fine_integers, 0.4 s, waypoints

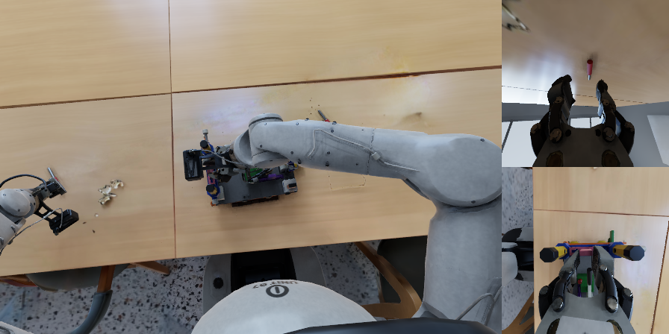R 388 130 201, -3 62 -78, 100 5 0, 23. L 392 656 83, 33 20 -92, -52 86 1, 42. Camera 238 32 909, 20 -2 -98, -9 -100 0
38845,12983,20077,-17794,-18771,-6170,2261,39183,65584,8288,-7359,26588,1559,4250

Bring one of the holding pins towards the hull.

38837,12995,20096,-17802,-18765,-6176,0,40286,67861,7738,-7542,26366,1600,4294
